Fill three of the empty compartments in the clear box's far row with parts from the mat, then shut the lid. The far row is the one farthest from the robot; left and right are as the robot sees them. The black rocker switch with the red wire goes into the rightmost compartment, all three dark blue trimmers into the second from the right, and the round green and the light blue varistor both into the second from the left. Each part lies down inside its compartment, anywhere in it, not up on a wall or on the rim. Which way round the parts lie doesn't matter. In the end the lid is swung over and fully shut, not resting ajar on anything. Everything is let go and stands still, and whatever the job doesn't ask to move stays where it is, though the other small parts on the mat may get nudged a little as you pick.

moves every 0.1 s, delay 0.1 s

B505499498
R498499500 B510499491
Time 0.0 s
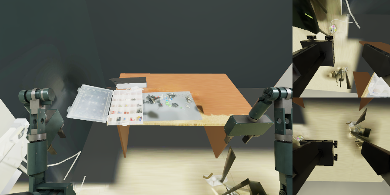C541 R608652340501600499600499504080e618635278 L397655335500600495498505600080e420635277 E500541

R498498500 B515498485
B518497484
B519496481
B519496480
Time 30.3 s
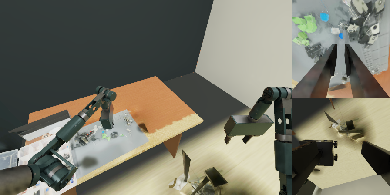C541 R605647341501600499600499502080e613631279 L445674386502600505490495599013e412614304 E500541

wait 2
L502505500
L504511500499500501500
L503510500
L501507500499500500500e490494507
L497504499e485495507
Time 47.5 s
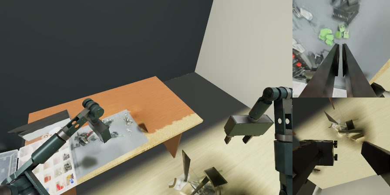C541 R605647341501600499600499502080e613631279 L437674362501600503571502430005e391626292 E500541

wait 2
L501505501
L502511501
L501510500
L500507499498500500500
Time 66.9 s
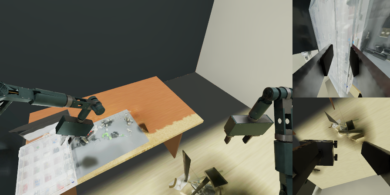C541 R604647341501600499600499502080e613631279 L390664351440571464561570537027e396558325 E500541

L505507502496500506500
L505506501497500504500
L505504502
L505502502
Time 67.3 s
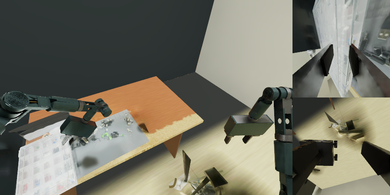C541 R604647341501600499600499502080e613631279 L391667352435565461556576533027e404566324 E500541

L505497503
L506494504
L513484508503500496514
L519474511506500492500
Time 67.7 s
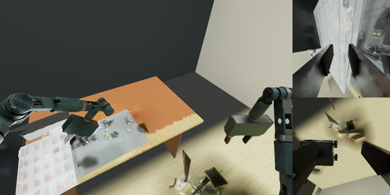C541 R604647341501600499600499502080e613631279 L394665353435565461556576533032e405565324 E500541

L519460513508500488518
L518452513509500485515
L514447511510500484528
L510446508510500485524e451453486
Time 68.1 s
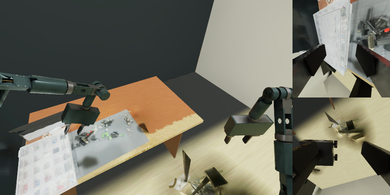C541 R604647341501600499600499502080e613631279 L403648358449581470569559541065e395547324 E500541

L504469505505500492505e471478491
L501492502
hold
hold
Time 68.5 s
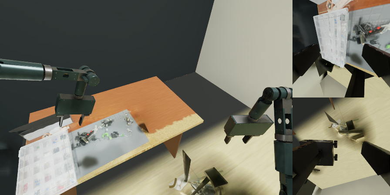C541 R604647341501600499600499502080e613631279 L404636360458587475575549545080e384536321 E500541

hold
hold
hold
hold
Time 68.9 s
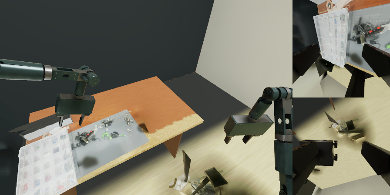C541 R604647341501600499600499502080e613631279 L404636360458587475575549545080e384536321 E500541

hold
hold
hold
hold
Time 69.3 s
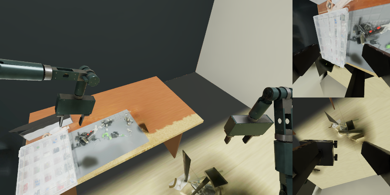C541 R604647341501600499600499502080e613631279 L404636360458587475575549545080e384536321 E500541

hold
hold
hold
hold
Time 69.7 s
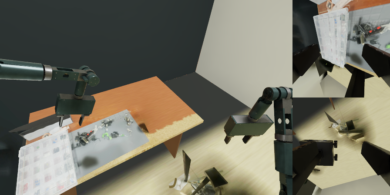C541 R604647341501600499600499502080e613631279 L404636360458587475575549545080e384536321 E500541

done
